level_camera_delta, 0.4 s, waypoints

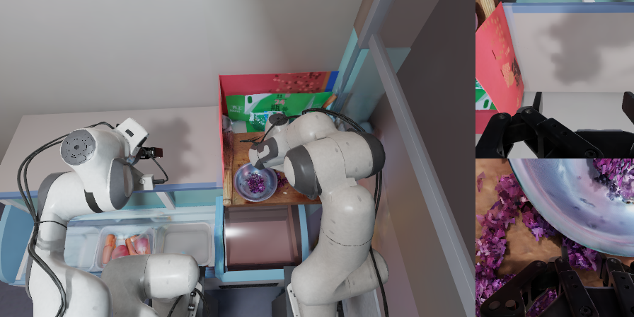R 128 1120 618, 0 100 0, -93 0 37, 32. L -313 731 448, 0 88 48, -100 2 -3, 87. Camera 1136, -2 86 51, 100 2 0

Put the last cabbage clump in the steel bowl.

R494435491500491501501 L500500500500500500501
